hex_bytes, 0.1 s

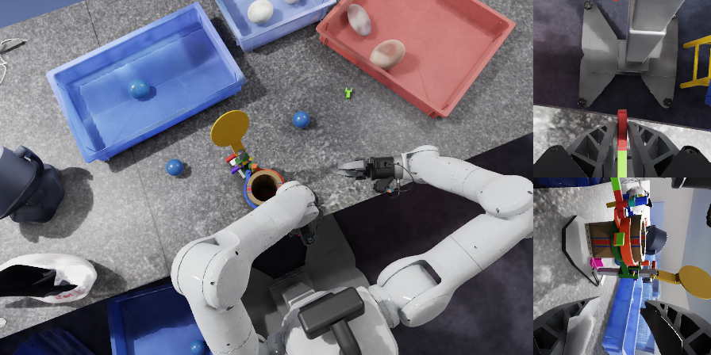R 240 1060 295, -96 26 0, -26 -96 7, 44. L 100 1097 104, 9 98 -17, -88 0 -48, 8. Camera 1257, 0 97 24, 100 0 0

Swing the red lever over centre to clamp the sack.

80080080080080080072F7FC7B58068367FE725FFF
